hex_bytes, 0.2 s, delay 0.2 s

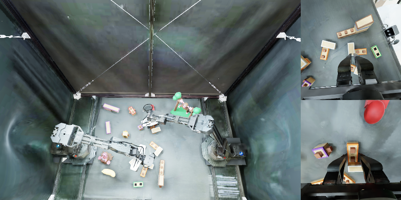R 31 1220 397, -1 100 1, 94 0 33, 31. L -13 1126 132, 45 87 -19, -37 -2 -93, 2. Camera 1241, 1 89 45, 100 -2 0

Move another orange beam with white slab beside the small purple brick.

8047FF800800800800FFF800800800800800800F6E
